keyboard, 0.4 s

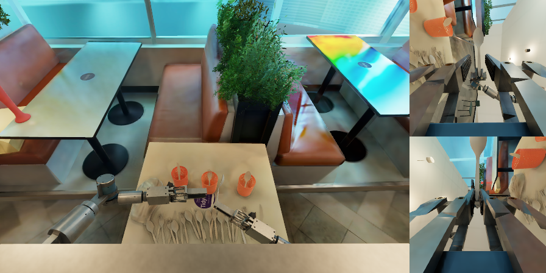R 55 745 302, -86 -12 50, -11 99 5, 9. L -7 739 352, 99 9 11, 10 -99 -3, 30. Base. Camera 1029, 0 75 66, 100 0 0

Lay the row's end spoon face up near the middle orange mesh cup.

R> a2 r3 w1 j1 x9 L> d4 r7 w2 l1 x1
